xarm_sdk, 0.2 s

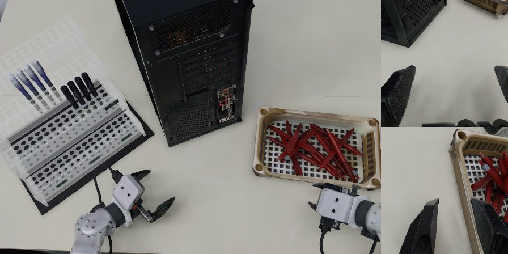R 262 -189 76, 48 60 -64, 88 -28 39, 30. L 280 144 53, 65 -66 -39, -71 -71 2, 81. Camera 20 3 868, 45 8 -89, 5 -100 -7
right.set_servo_cartesian([262.5, -188.9, 76.2, 148.9, -41.4, 94.0])
right.set_gripper_position(320)
left.set_servo_cartesian([280.4, 143.7, 53.2, 177.7, -67.1, -42.9])
left.set_gripper_position(850)

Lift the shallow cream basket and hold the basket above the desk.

right.set_servo_cartesian([278.1, -214.6, 70.4, 146.9, -29.1, 98.7])
right.set_gripper_position(309)
